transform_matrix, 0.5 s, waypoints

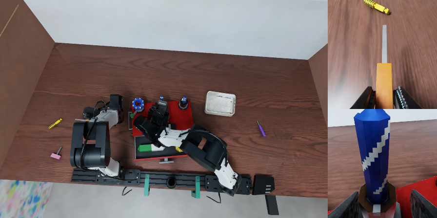R 354 72 89, 94 -20 -27, -20 -98 0, 48. L 248 413 67, 4 82 -57, 100 -5 -1, 14. Camera -15 52 931, 38 1 -92, 7 -100 1
right matrix: 0.262 -0.203 0.943 0.354 -0.051 -0.979 -0.197 0.072 0.964 0.004 -0.267 0.089; gripper: 0.048
left matrix: 0.036 0.999 0.041 0.248 0.570 -0.054 0.820 0.413 0.821 -0.007 -0.571 0.067; gripper: 0.014

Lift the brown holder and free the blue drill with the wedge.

right matrix: 0.269 -0.184 0.945 0.355 -0.055 -0.983 -0.176 0.078 0.961 -0.004 -0.275 0.091; gripper: 0.000
left matrix: 0.039 0.998 0.040 0.248 0.570 -0.055 0.820 0.413 0.821 -0.009 -0.571 0.067; gripper: 0.000
